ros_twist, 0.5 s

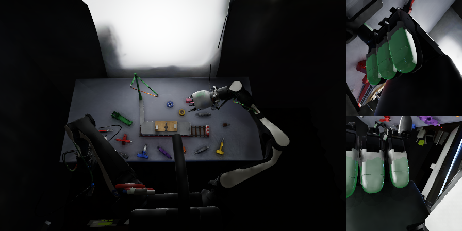R 417 -157 221, -21 -6 -98, 8 -100 4, 92, tips 24 128 69, 29 9 81, 15 70 -3, 30 67 -19, 44 66 -31. L 253 406 12, 0 0 -100, 100 -3 0, 32, tips 8 -103 86, 6 -45 89, 16 -80 19, 36 -79 13, 54 -79 7. Camera -132 25 1203, 46 -3 -89, -1 -100 2

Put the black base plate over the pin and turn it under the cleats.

right_twist: {linear: {x: 0.000, y: 0.000, z: 0.000}, angular: {x: 0.00, y: 0.00, z: 0.00}}
right_gripper: {position: 0.090}
right_thumb: {thumb_x: 0.000, thumb_y: 0.000, thumb_z: 0.000}
right_index: {index_x: 0.000, index_y: 0.000, index_z: 0.000}
right_middle: {middle_x: 0.000, middle_y: 0.000, middle_z: 0.000}
right_ring: {ring_x: 0.000, ring_y: 0.000, ring_z: 0.000}
right_little: {little_x: 0.000, little_y: 0.000, little_z: 0.000}
left_twist: {linear: {x: 0.000, y: 0.000, z: 0.046}, angular: {x: 0.00, y: 0.00, z: 0.00}}
left_gripper: {position: 0.000}
left_thumb: {thumb_x: 0.000, thumb_y: 0.000, thumb_z: 0.000}
left_index: {index_x: 0.000, index_y: 0.000, index_z: 0.000}
left_middle: {middle_x: 0.000, middle_y: 0.000, middle_z: 0.000}
left_ring: {ring_x: 0.000, ring_y: 0.000, ring_z: 0.000}
left_little: {little_x: 0.000, little_y: 0.000, little_z: 0.000}
